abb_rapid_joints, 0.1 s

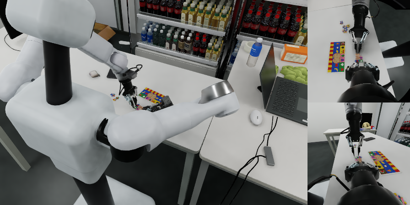R joints 26 54 -114 88 77 24 -13, 471 5 9, 21 84 -49, 97 -24 0, 10. L joints -47 -72 117 -89 -68 15 32, 463 60 14, -4 -25 -97, -99 15 0, 21. Camera -308 -466 978, 62 32 -71, 46 -89 0
T_ROB_R: MoveAbsJ [25.9,54.2,-113.6,87.6,76.9,23.7,-13.4], vmax, fine, tool0;
T_ROB_R: g_MoveTo 10.3;
T_ROB_L: MoveAbsJ [-46.7,-71.6,117.4,-89.4,-67.9,15.2,32.4], vmax, fine, tool0;
T_ROB_L: g_MoveTo 21.3;

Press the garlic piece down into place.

T_ROB_R: g_MoveTo 9.7;
T_ROB_L: MoveAbsJ [-47.2,-71.5,117.3,-89.7,-68.0,15.4,32.6], vmax, fine, tool0;
T_ROB_L: g_MoveTo 22.1;
